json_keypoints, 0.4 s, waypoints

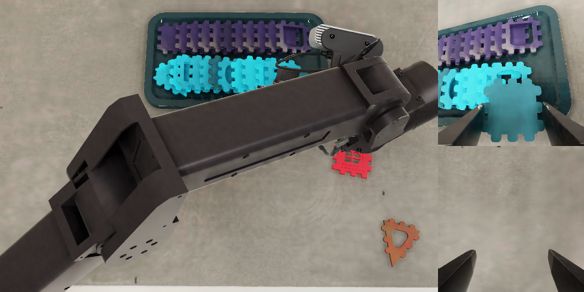R 201 -372 99, 20 0 -98, 0 -100 0, 65. L 338 -98 53, 64 23 -73, -1 -95 -31, 51. Camera -9 12 701, 37 0 -93, 0 -100 0
{"right": {"points": [176.7, -372.1, 216.6, 200.5, -329.1, 99.1, 200.6, -414.5, 98.9]}, "left": {"points": [260.9, -126.1, 140.7, 337.3, -132.1, 41.7, 337.9, -64.3, 63.8]}}

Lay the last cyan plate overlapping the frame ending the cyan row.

{"right": {"points": [176.5, -372.0, 216.5, 200.4, -329.1, 99.0, 200.4, -414.3, 98.8]}, "left": {"points": [287.3, -131.3, 120.2, 367.5, -115.4, 31.0, 367.5, -86.8, 41.3]}}
